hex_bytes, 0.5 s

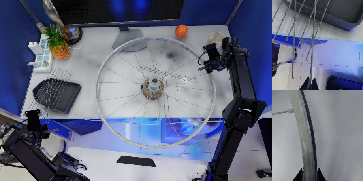R 346 804 487, -13 93 35, 94 0 34, 13. L -437 814 181, -5 87 50, 99 -1 12, 2. Camera 886, -2 91 41, 100 2 0

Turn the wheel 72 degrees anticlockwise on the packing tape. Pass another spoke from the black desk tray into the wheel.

800800800800800800FFF7F07F87F48177F07E7FFF
